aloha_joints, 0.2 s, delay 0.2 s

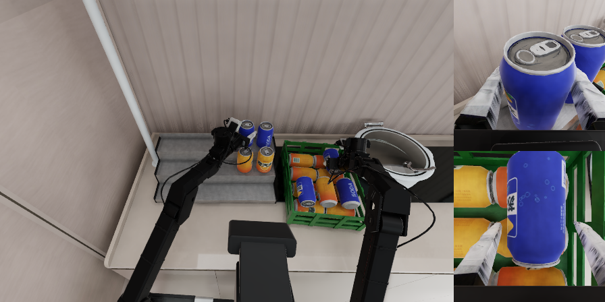R joints -8 123 -108 27 1 -5, 541 -399 127, 64 -8 -76, -5 -100 7, 85. L joints -29 140 -129 -14 -7 2, 597 1 259, 82 -57 -6, -57 -82 1, 66. Camera -46 46 843, 66 4 -75, 6 -100 -1
[-0.498, 2.438, -2.245, -0.243, -0.116, 0.037, 0.65, -0.132, 2.148, -1.891, 0.477, 0.009, -0.090, 0.85]

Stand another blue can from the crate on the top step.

[-0.492, 2.424, -2.140, -0.320, -0.123, 0.033, 0.25, -0.139, 2.147, -1.765, 0.355, 0.024, -0.100, 0.44]
